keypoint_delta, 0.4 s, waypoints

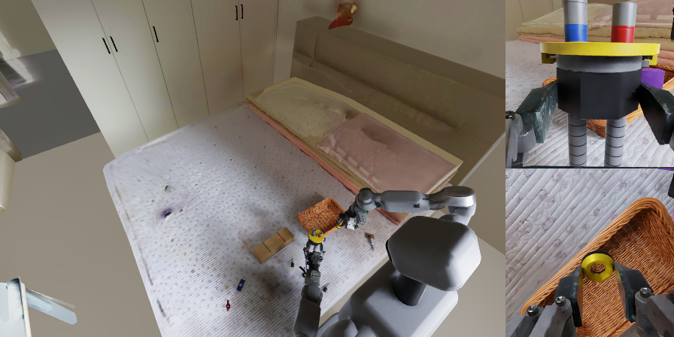R 495 1327 810, -21 97 13, -97 -22 5, 31. L 349 1357 729, 20 -2 98, 98 4 -20, 64. Camera 1495, 0 73 69, 100 0 0

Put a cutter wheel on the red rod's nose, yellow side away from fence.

R426451453479495503518505483 L499500500482499504520500497
